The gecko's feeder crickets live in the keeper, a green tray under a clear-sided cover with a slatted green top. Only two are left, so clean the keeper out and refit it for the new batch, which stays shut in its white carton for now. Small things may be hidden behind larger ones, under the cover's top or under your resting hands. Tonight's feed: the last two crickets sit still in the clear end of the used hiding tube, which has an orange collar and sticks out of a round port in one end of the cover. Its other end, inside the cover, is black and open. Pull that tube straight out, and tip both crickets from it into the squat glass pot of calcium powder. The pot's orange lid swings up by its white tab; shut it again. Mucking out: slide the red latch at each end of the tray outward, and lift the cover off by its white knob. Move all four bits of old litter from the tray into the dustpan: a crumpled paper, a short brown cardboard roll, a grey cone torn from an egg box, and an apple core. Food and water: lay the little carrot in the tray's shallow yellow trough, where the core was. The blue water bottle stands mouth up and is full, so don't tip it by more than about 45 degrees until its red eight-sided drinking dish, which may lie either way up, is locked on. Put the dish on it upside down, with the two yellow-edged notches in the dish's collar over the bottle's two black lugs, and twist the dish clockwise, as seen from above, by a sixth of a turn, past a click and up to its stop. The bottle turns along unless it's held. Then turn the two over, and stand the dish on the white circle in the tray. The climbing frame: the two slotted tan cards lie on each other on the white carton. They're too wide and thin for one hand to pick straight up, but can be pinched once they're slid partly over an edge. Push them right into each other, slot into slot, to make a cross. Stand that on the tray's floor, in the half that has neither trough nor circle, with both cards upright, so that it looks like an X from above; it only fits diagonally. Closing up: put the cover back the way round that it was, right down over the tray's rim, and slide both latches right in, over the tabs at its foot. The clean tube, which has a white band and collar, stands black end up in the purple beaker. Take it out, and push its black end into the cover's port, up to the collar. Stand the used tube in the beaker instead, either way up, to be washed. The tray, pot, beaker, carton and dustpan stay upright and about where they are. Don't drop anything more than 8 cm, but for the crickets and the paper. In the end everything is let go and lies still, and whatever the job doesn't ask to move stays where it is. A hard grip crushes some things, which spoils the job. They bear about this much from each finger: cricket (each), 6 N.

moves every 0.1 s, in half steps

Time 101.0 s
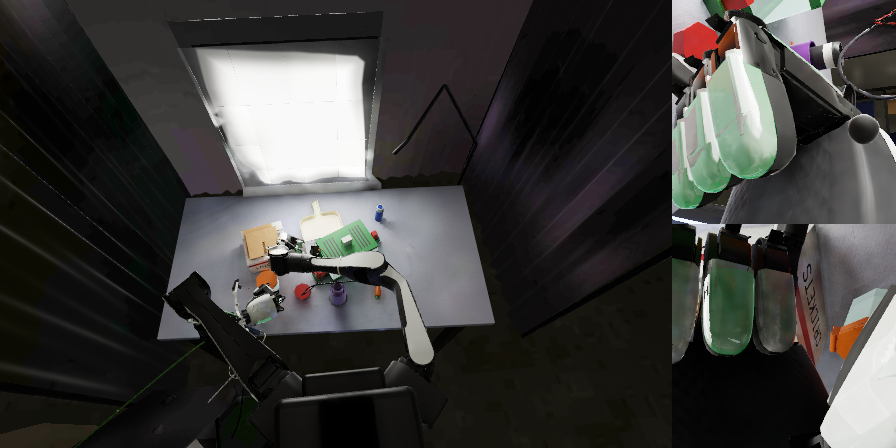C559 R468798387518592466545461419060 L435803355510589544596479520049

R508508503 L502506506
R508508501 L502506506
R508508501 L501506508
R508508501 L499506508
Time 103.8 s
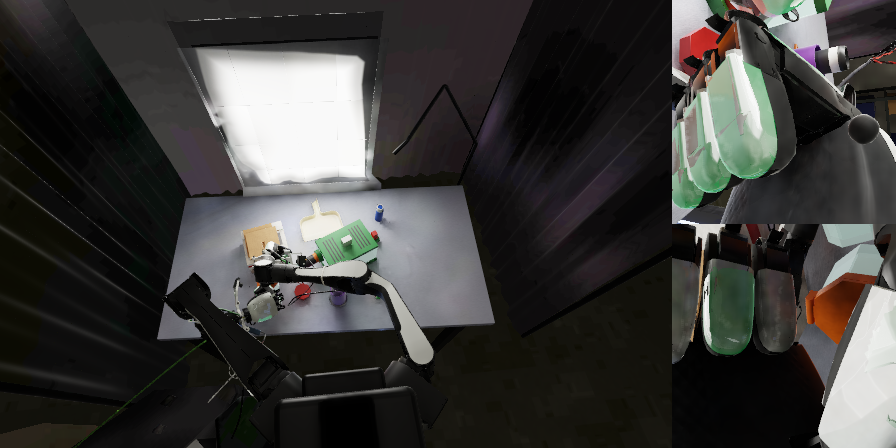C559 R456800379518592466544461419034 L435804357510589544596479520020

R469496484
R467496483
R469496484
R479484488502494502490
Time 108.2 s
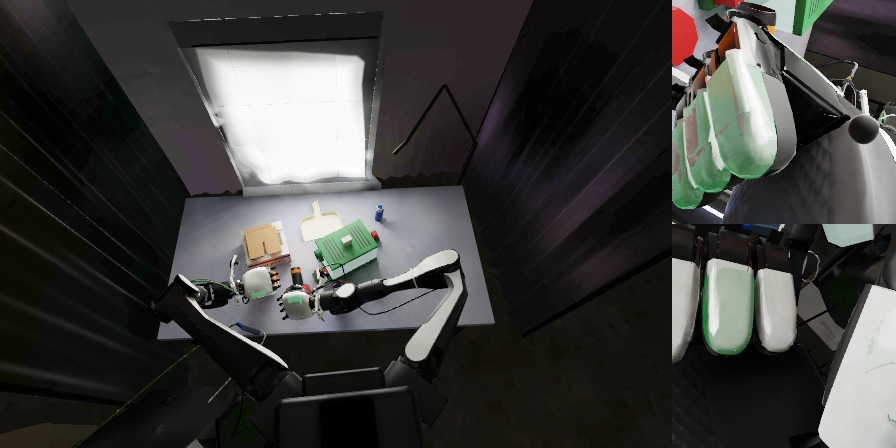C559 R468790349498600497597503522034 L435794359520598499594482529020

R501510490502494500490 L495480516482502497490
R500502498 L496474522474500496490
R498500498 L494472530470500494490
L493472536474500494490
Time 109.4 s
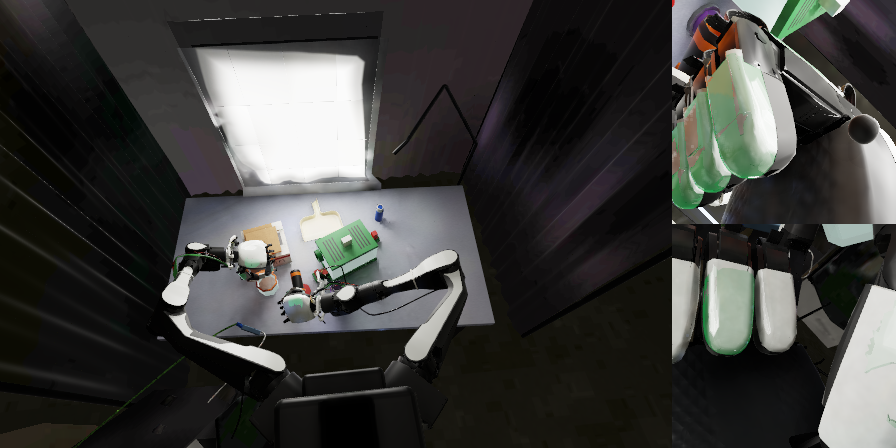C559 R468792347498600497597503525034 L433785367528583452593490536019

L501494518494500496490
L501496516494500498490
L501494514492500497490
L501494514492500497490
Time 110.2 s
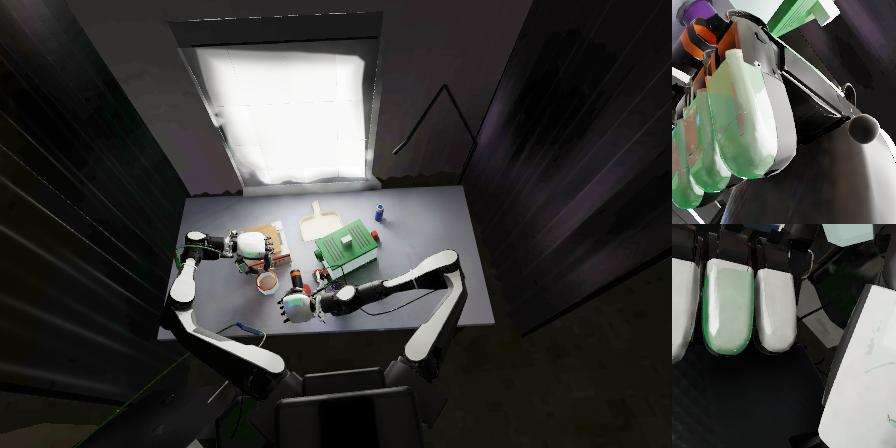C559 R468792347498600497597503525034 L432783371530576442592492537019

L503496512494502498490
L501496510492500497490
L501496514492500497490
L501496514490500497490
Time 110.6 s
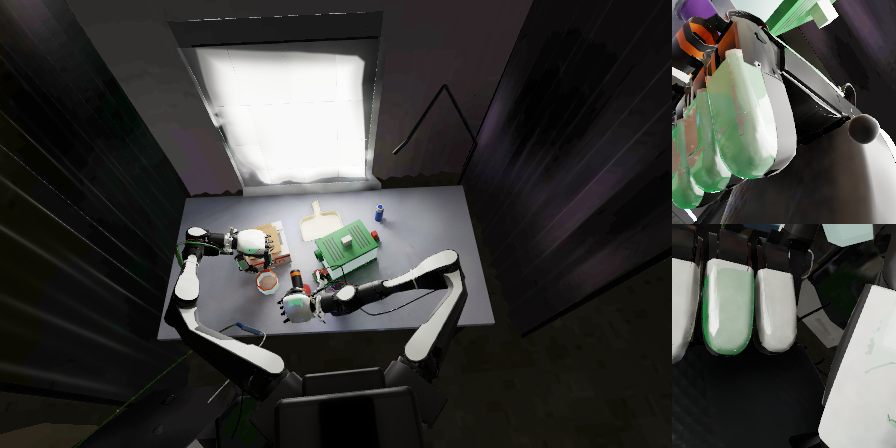C559 R468792347498600497597503525034 L432782372531571437592493538019

L499496514490500497490
L501498514492500497490
L501500510
L504500506
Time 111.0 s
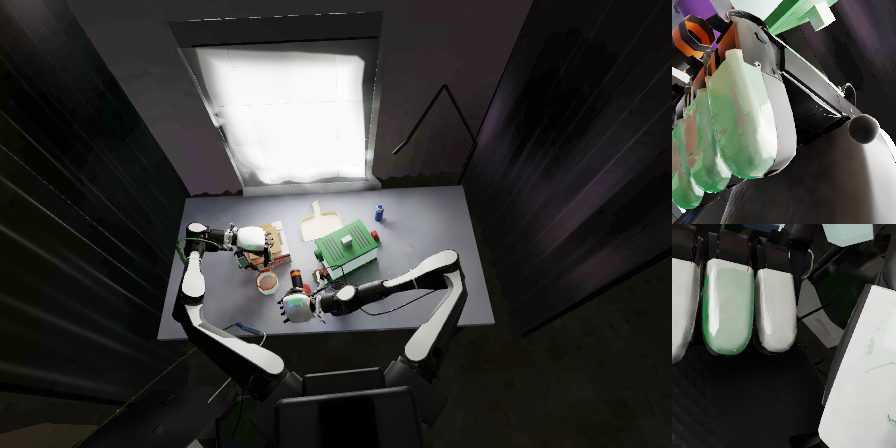C559 R468792347498600497597503525034 L432782373531568434592494538019

hold
hold
hold
R488500499
R476500496496502502490
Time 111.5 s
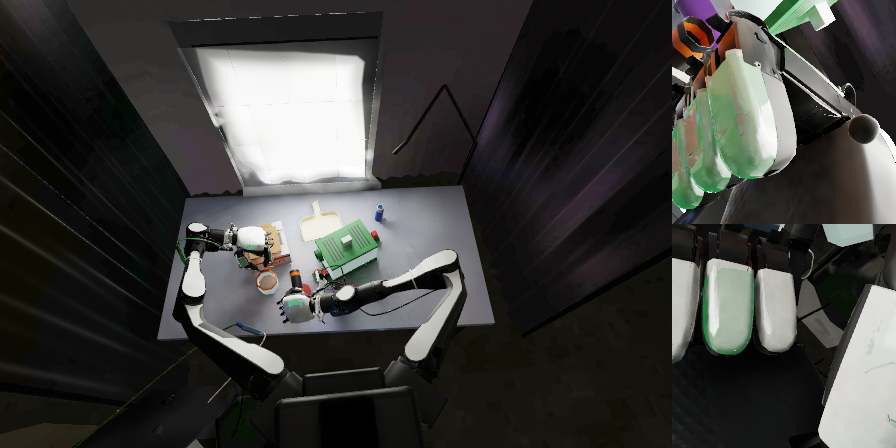C559 R467792347497600497597503525034 L432782373531568434592494538019

R469500492494504502490
R466500495
R464500493496502500490
R465500491494502502490
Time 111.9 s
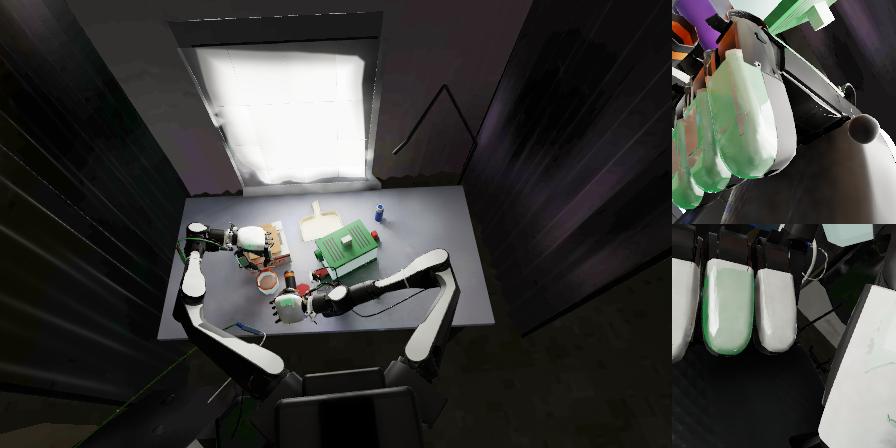C559 R461792346497600495597504523033 L432782374532568434592494538019

R465498491494504502490
R474500494
R474500494498502500490
R473502492496502500490
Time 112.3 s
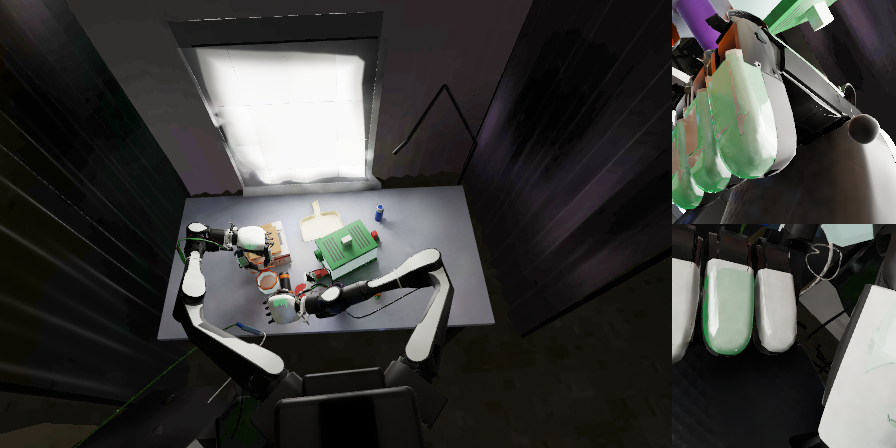C559 R457792345497600492598505521033 L432782374532568434592494538019

R469500492494502500490
R467500489494502502490
R465500489494502502490
R467500489496502500490
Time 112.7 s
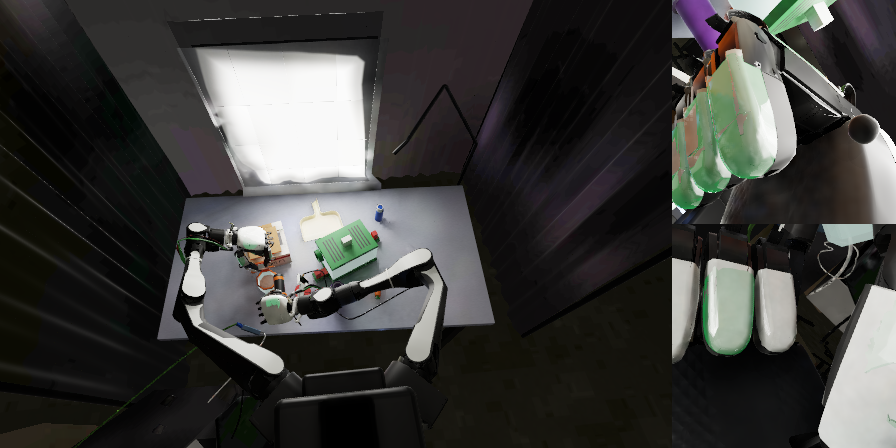C559 R451792343496599488598506519033 L432782374532568434592494538019

R467500491496504500490
R477500492
R477500492496500500490
R474502494492502499490
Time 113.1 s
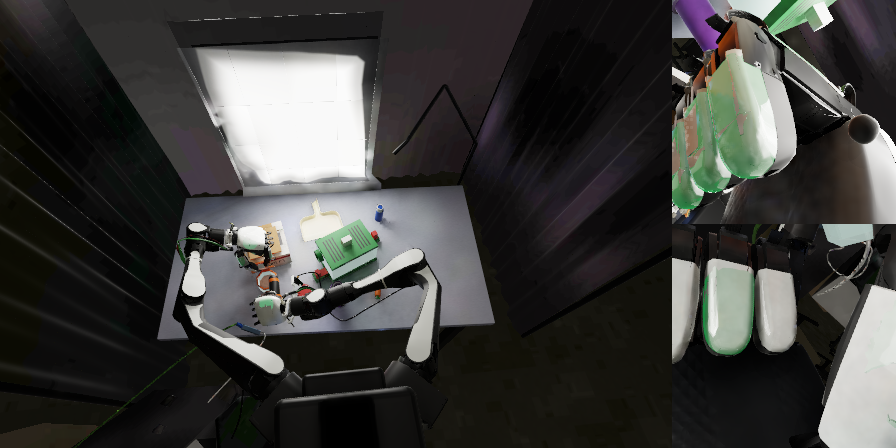C559 R447792342496599487598506517033 L432782374532568434592494538019

R468500496492502499490
R464498495492502499490
R465498491492502499490
R475500492
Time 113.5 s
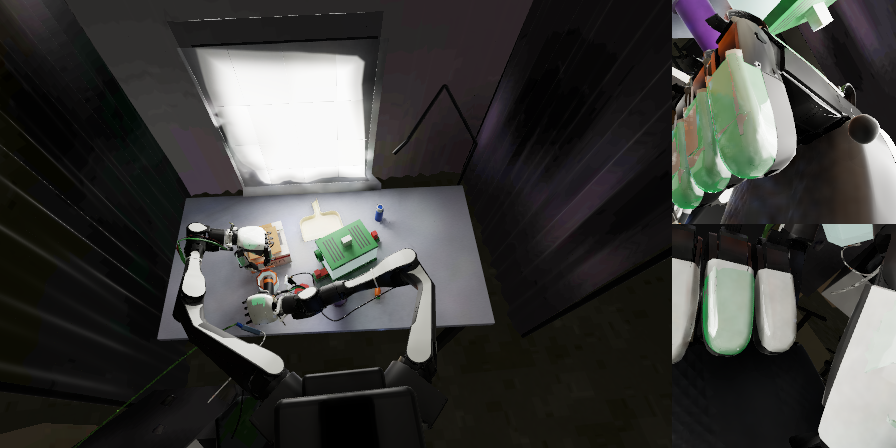C559 R441792341497598481599506515033 L432782374532568434592494538019

R478496498488502499490
R476494504478502496490
R483486517474502496490
R490482519474504498490
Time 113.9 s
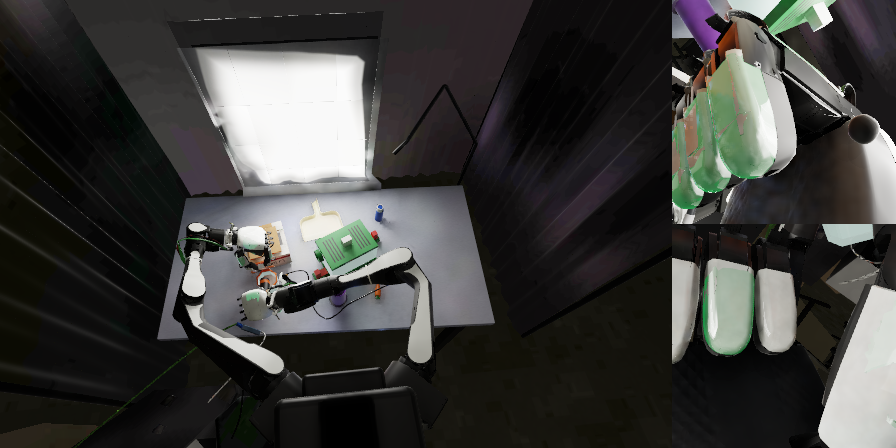C559 R438792342500596472599505515033 L432782374532568434592494538019

R497482516474506498490
R499484516474506498490
R499482516474506496490
R499482514470506494490
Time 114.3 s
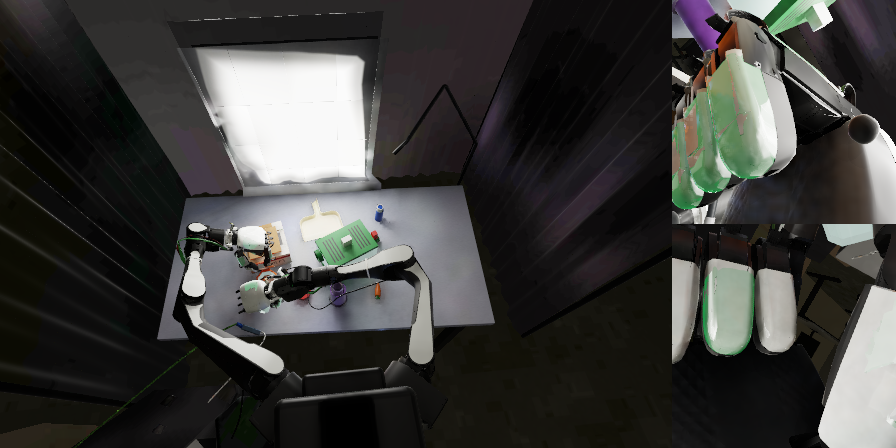C559 R437788344502590456599505514033 L432782374532568434592494538019

R497478518468504494490
R496476520464504495490
R494474522462504495490
R494474524462504495490
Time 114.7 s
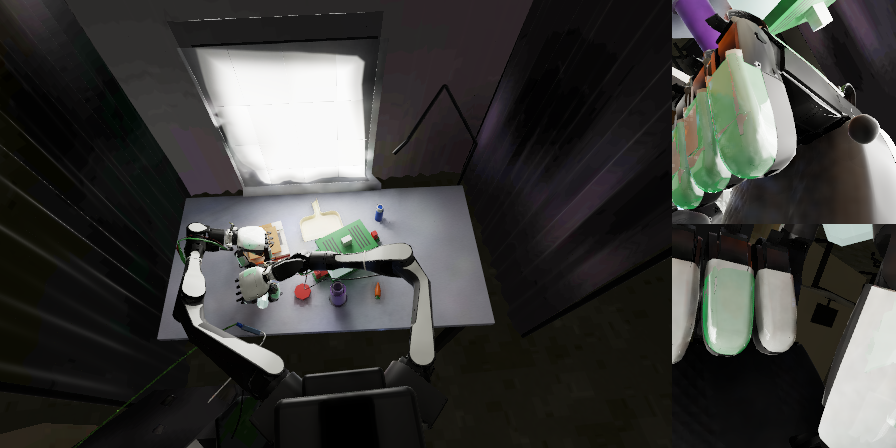C559 R437784347504577437599504512033 L432782374532568434592494538019

R494484520474502496490
R495484518476502496490
R495480518472500496490
R493480513474500498490
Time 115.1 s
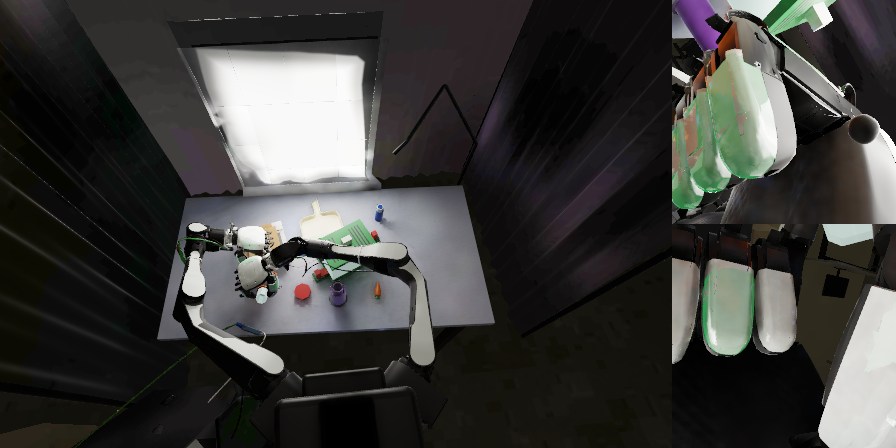C559 R436780350506565424599504511033 L432782374532568434592494538019

R495488514486502499490
R498496506
hold
R498498494
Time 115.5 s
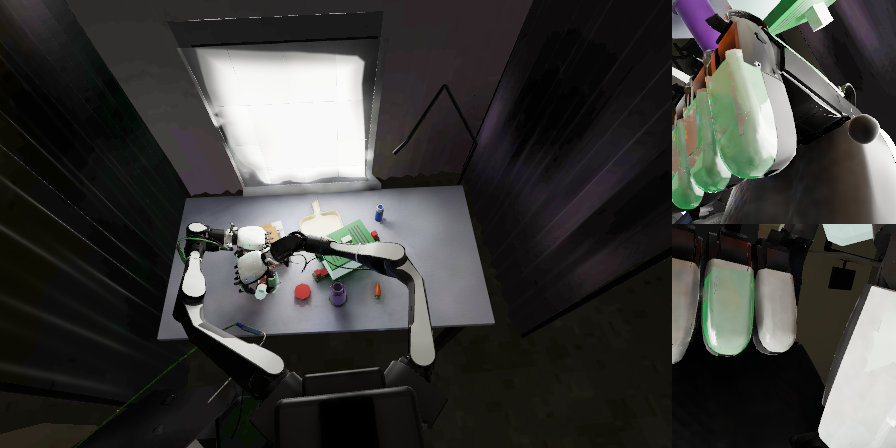C559 R436780352505563422599504510033 L432782374532568434592494538019

R500498496
hold
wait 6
R510496501502502498490
R520490504504506496490
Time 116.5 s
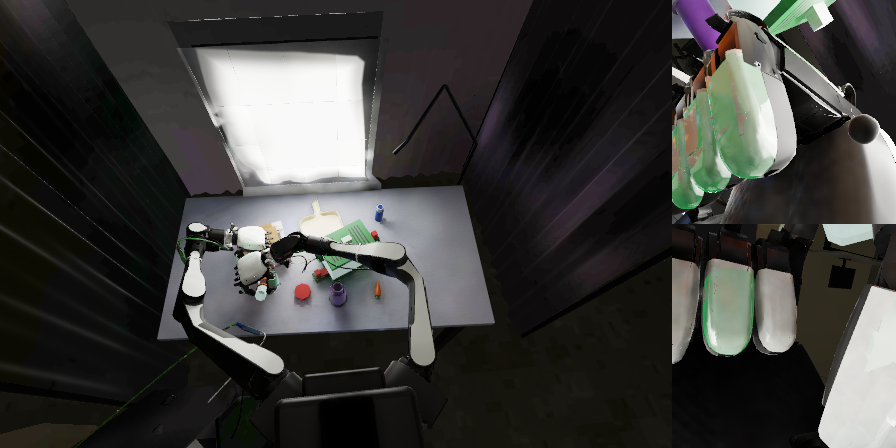C559 R436779351506562422599503510033 L432782374532568434592494538019

R527486508508506497490
R529484514508508497490
R529484516508510497490
R529484514508508497490
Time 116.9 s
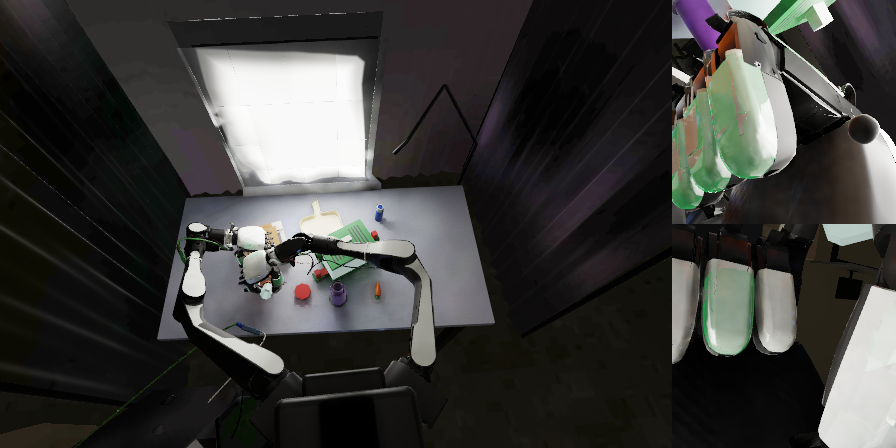C559 R442776352504565424600499505033 L432782374532568434592494538019

R527486512508506497490
R527486510508508499490
R527486510508508499490
R529484510508508499490
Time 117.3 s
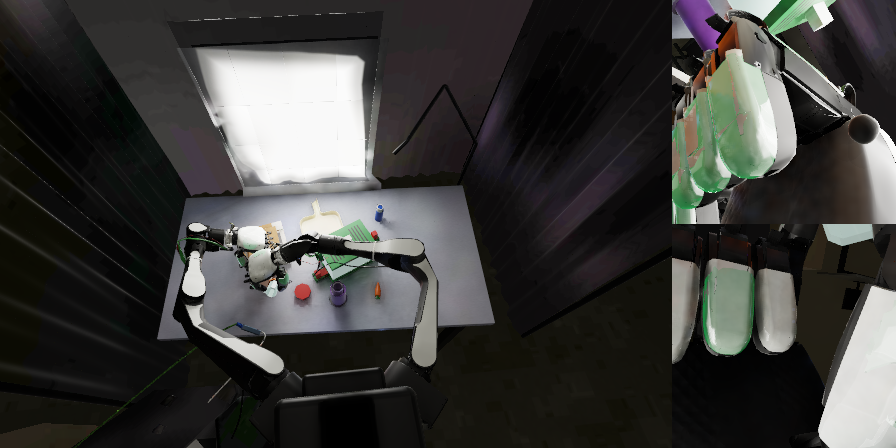C559 R446774352503567426600497501033 L432782374532568434592494538019

R529484510508508497490
R529484510508508497490
R529484510508508499490
R529484510508508499490
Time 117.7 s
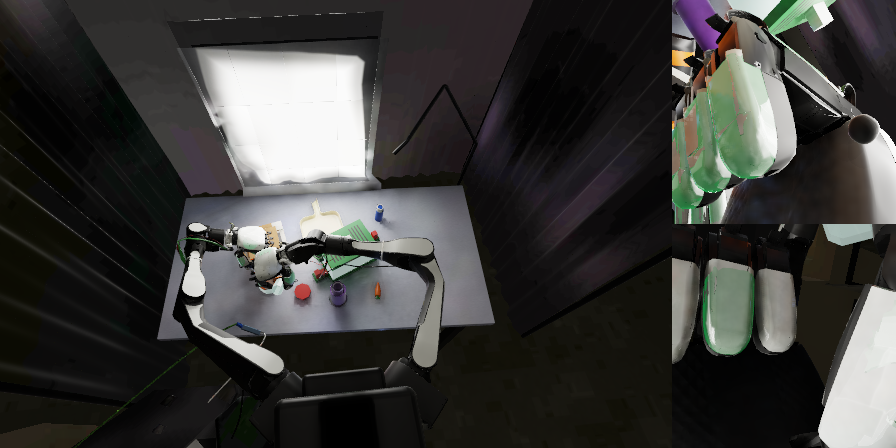C559 R452771353501570429600493495033 L432782374532568434592494538019

R519490510506506500490
R519492508508504499490 L500502496504500500490
R524492506508506499490 L501504492506500500490
R530490504508508497490 L501504490508500501490
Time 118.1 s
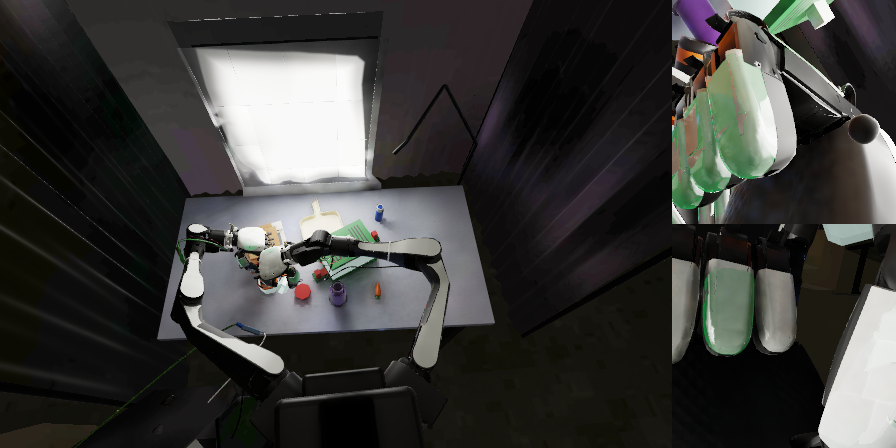C559 R456769354499572431599492490033 L432782373531570436592493537019

R532490506508508497490 L501504488508498503490
R533490509510508497490 L499504488508498503490
R534488507508508497490 L499504488510498503490
R534490507508506497490 L499504488508500503490
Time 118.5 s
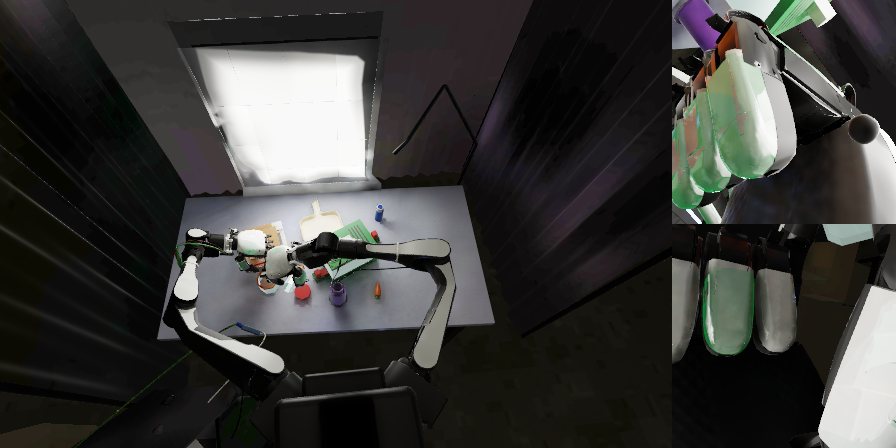C559 R462768354497575434598490484033 L433783372531575441592491537019

R522492506506504498490 L499502490
R524496506506506498490 L499504488506500502490
R528496506508508499490 L499508488510500503490
R534496505508508497490 L501508484510500503490
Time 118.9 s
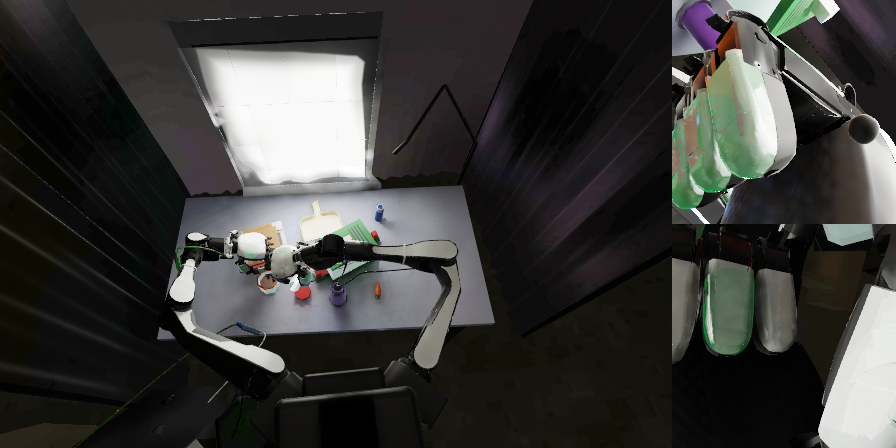C559 R466767354496578437597489479033 L433784371530578446593490536019

R534496505508508497490 L499508484508498503490
R534496505508508497490 L501508482508498503490
R534496505510508497490 L501508482508500503490
R534496505508508497490 L502508480508500505490
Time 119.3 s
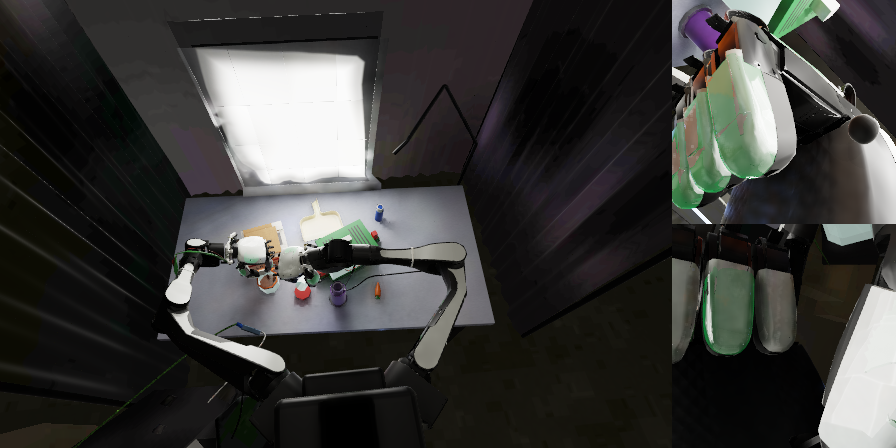C559 R472766355494581441596487473033 L433785369530583452592488537019

R534498505508508497490 L500510480508500505490
R534502505508508497490 L500510480506500502490
R536504505508508495490 L500510480506500502490
R536504503508508497490 L502512480506500504490
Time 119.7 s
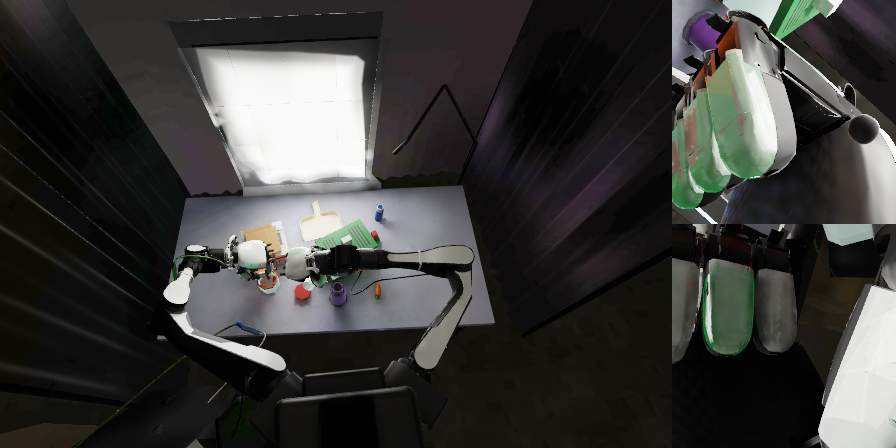C559 R478766355493583445594486468033 L433786367529587459592486536019

R536504503508510497490 L502514480506502504490
R536504503508510497490 L502514478506502504490
R536504503508508495490 L502514478506500504490
R524504502506504496490 L502512480
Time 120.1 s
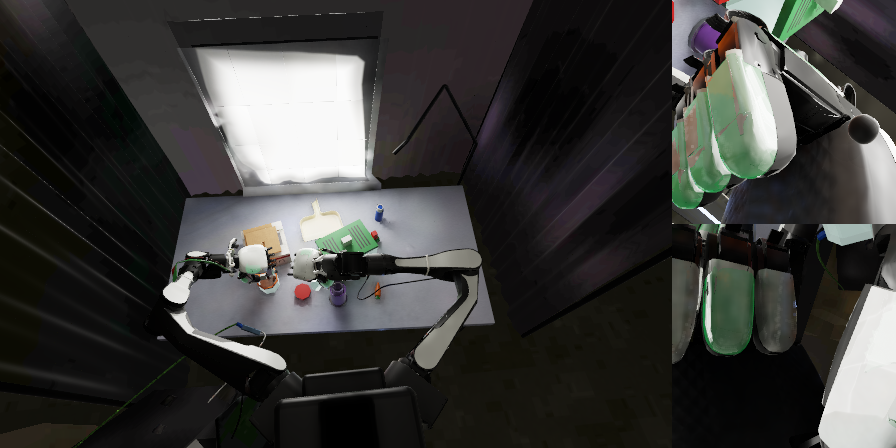C559 R484766355492586449591486462033 L434787366527590465592485535019

R524506502504506496490 L500512480502502504490
R526508502506506496490 L501514482506502502490
R532510500506508496490 L502514480506502502490
R534512501506508496490 L502516478504500504490
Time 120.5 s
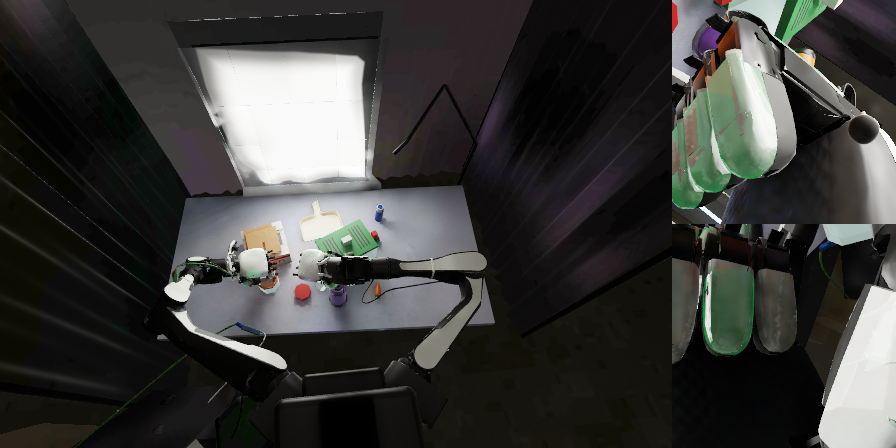C559 R488767355491588452589486457033 L434788365526592471593484534019

R536512501506508494490 L502516480504502504490
R536512501506508494490 L502516478506502504490
R534512501506508494490 L502516478506502502490
R526510500506506496490 L502516480
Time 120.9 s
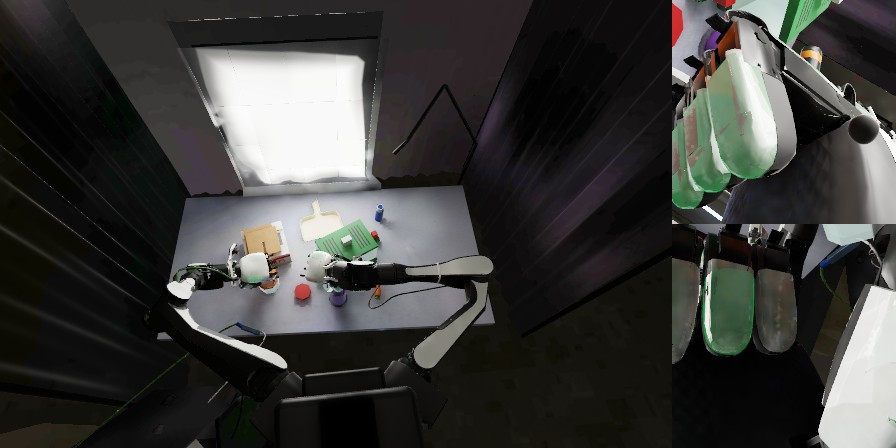C559 R494769354491589456587485452033 L434790363525594477593483533019

R528512500506506496490 L502516480500500502490
R530512500506506496490 L501518482504502504490
R532514500506508496490 L504518478506502504490
R534516501506508494490 L504518478506502504490
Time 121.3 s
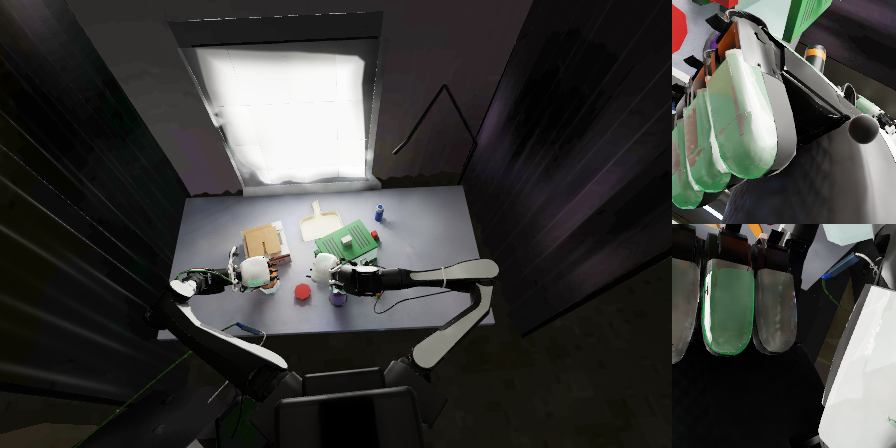C559 R498771354490591460584486448033 L435792362524596483593483531019

R534516501506508494490 L504518478504500502490
R534516501504508494490 L502520478504500502490
R534516501506506494490 L502520478504502502490
R526512500504506496490 L504518480
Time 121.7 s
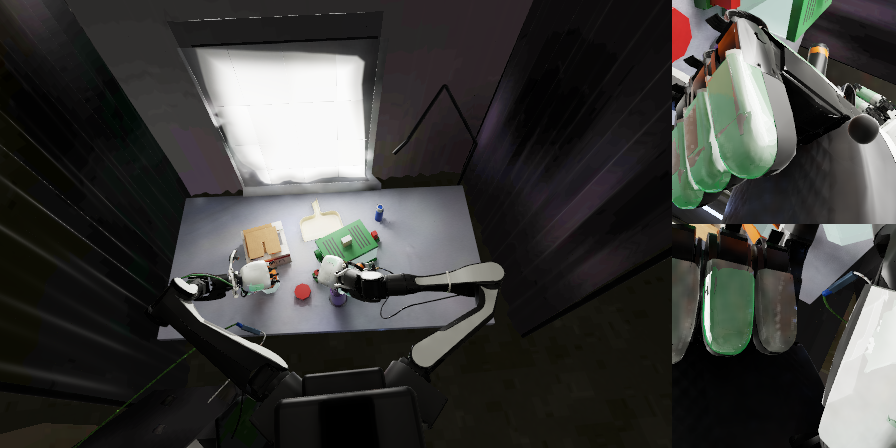C559 R504774354491593463581485443033 L435793361523597490593481531019

R526514500504506496490 L504520480502500502490
R528514500504506496490 L503522482504500504490
R532516502506506494490 L504524478504502504490
R534518501506508494490 L504524480504502502490
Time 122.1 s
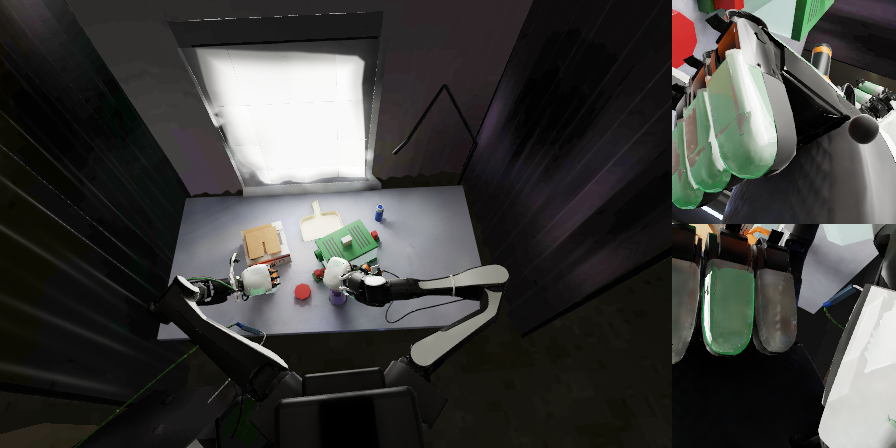C559 R508776354491594466578486439033 L435795361521598496594481530019

R534518501506508494490 L504526480504502502490
R534518499506506494490 L504526480502500502490
R534518499506506494490 L506526480502500502490
R526514500504504494490 L506524480
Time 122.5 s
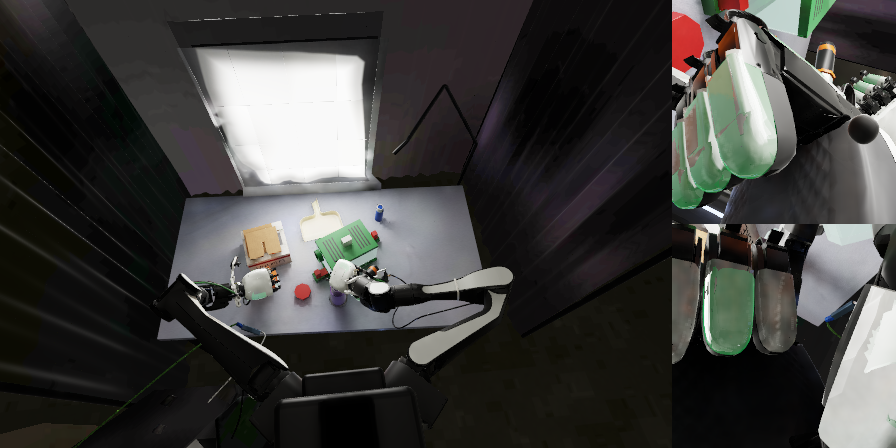C559 R513779353491595470575486435033 L435797360520598502594480528019

R526514500504506494490 L504524480500502502490
R528516500504506496490 L501522482504500502490
R532518500506506494490 L503524482504500502490
R534520499504506494490 L504524480502500502490
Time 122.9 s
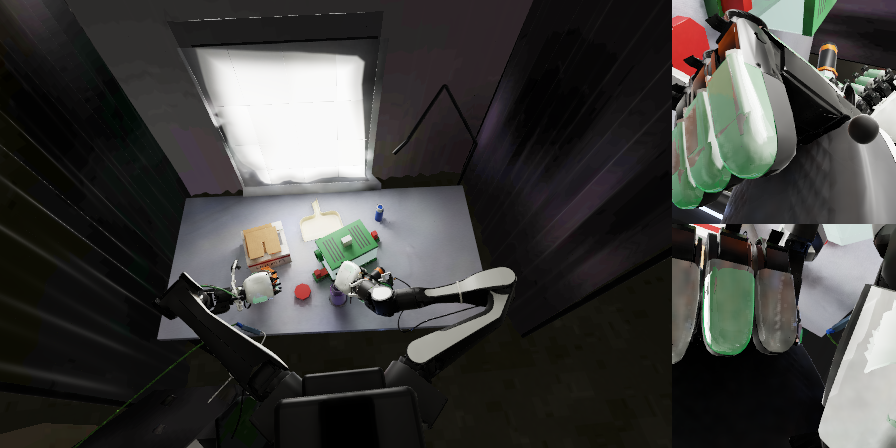C559 R517781354491596473572487432033 L435799359519598507594480527019

R532520500505506492490 L501524482502500502490
R534520501505506492490 L502526480502500502490
R534518501506506494490 L502526480502500504490
R524512500504504496490 L502522480
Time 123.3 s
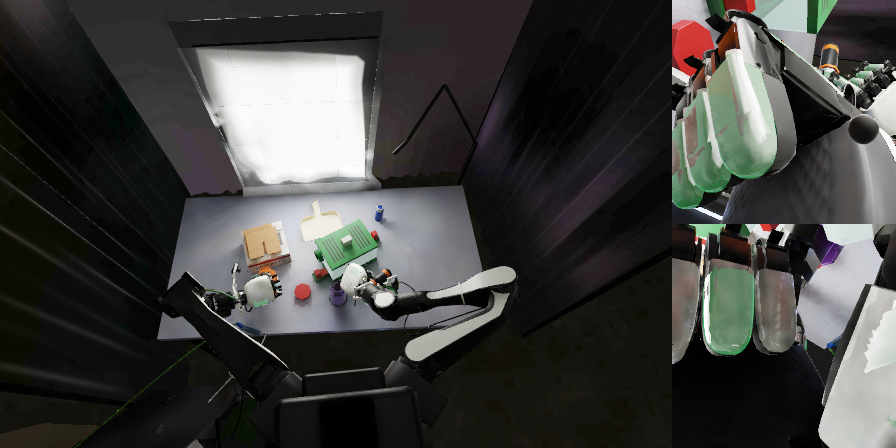C559 R522784353492597476569488429033 L435800359518597514594479526019

R524512500504504494490 L501518482494500502522
R526516502504504494490 L499516484496500502522
R530518502506504494490 L499516486496502502519
R534520501505506492490 L501512490498502502511
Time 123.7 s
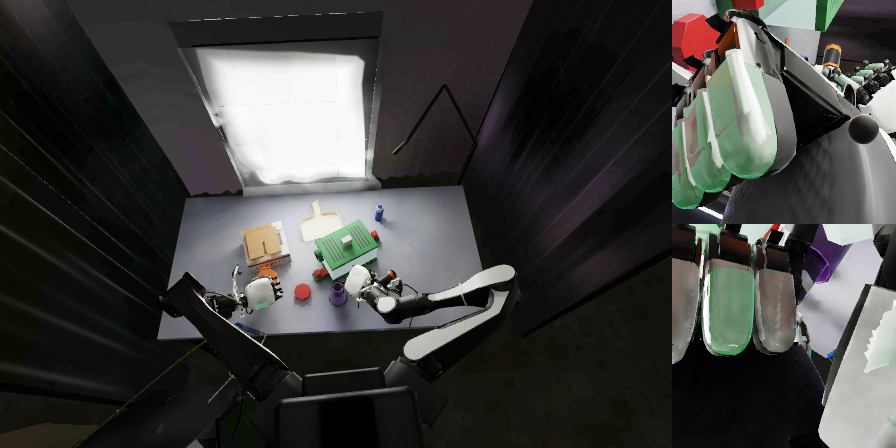C559 R527787353493598479566488426033 L435803357517598512594480527030

R534520501505506492490 L500506496500502502508
R532520500504506494490 L500504498502500500506
R530518502506504494490 L500502500502500500505
R532518502507506492490
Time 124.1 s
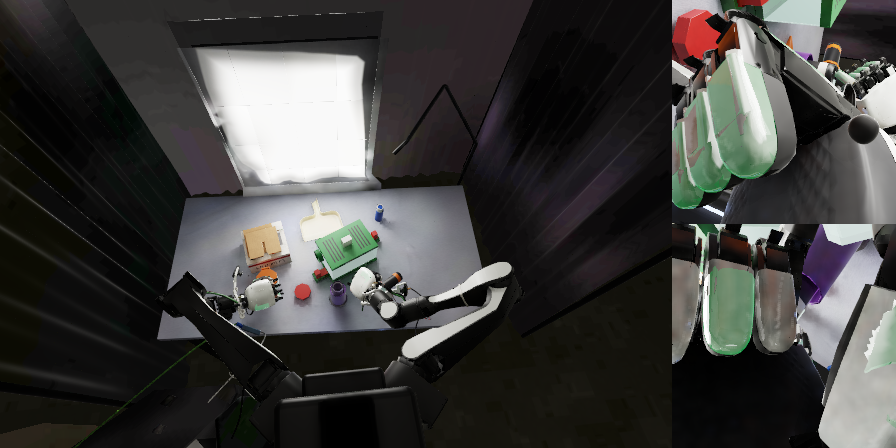C559 R530790353494598481563489423033 L435804357517598512595481526032

R532520502507506492490
R530522502504506494490
R528524500504504494490
R530522502504504494490
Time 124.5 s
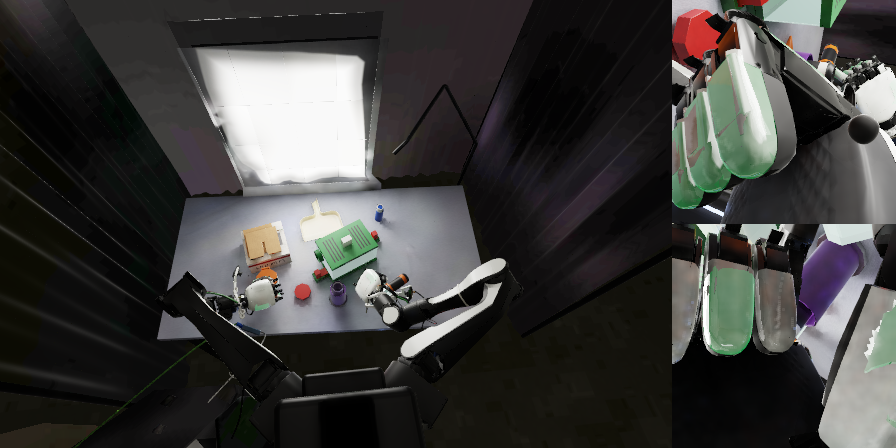C559 R536794353496599485559491420033 L435804357517598512595481526033

R530522500504504494490
R528520502506504494490
R528520502506506494490
R528520500504506494490
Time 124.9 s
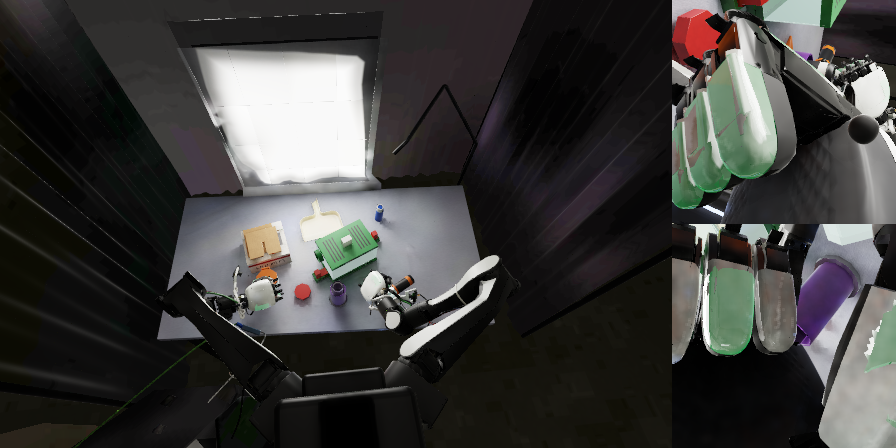C559 R541797353497599489556492417033 L435804357517598512595481526033

R528522502504506494490
R528522502506504494490
R528522502506504494490
R530522500504506494490
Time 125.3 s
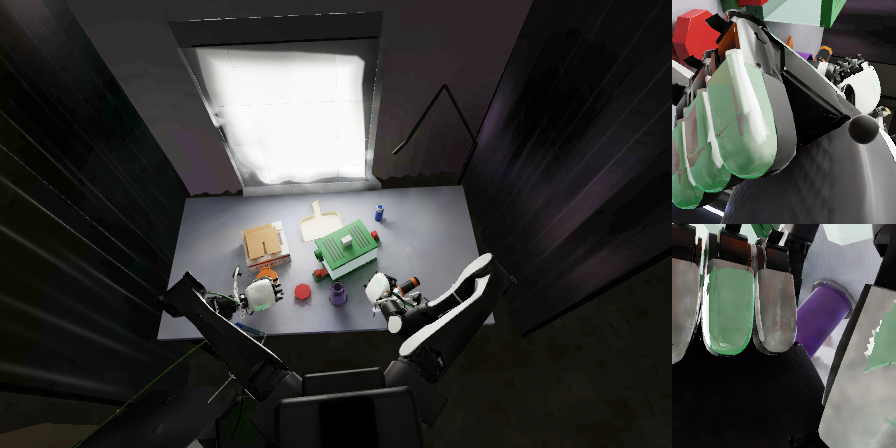C559 R545801354499600492552494415033 L435804357517598512595481526033

R530522502504506494490
R520514504
R518514501504502496490
R518516501
